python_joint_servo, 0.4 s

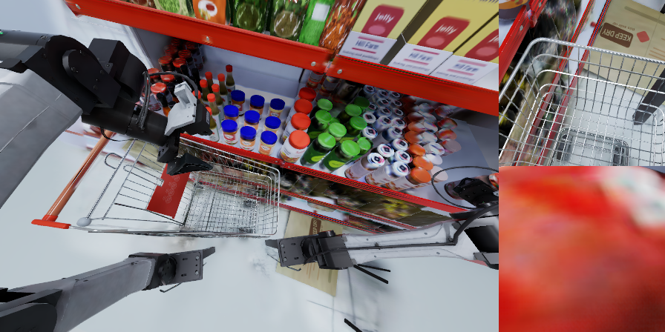R joints -87 137 98 14 -35 -14, 124 -859 110, 60 -72 -34, -77 -64 0, 71. L joints -9 86 89 -82 46 76, 257 63 266, 1 -73 -68, -100 0 -1, 97. Camera 57 1 555, 44 -10 -89, -12 -99 6
right.servo_j([-1.523, 2.389, 1.713, 0.251, -0.605, -0.249])
right.gripper.move(0.071)
left.servo_j([-0.161, 1.509, 1.546, -1.426, 0.807, 1.331])
left.gripper.move(0.097)

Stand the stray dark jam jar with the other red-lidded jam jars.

right.servo_j([-1.636, 2.259, 1.514, 0.298, -0.672, -0.293])
right.gripper.move(0.030)
left.gripper.move(0.098)
